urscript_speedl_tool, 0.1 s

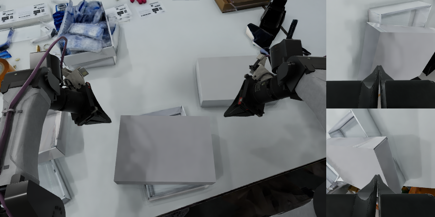R 192 545 288, -50 84 22, 79 54 -29, 0. L -166 553 271, 50 82 28, 79 -56 25, 0. Camera 703, 0 88 48, 100 0 0

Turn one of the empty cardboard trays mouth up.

speedl(in_tool([-0.020, -0.002, 0.016, 0.00, 0.00, 0.00]), a=5) # right
rq_move(255) # right
speedl(in_tool([0.000, 0.000, 0.000, 0.00, 0.00, 0.00]), a=5) # left
rq_move(255) # left
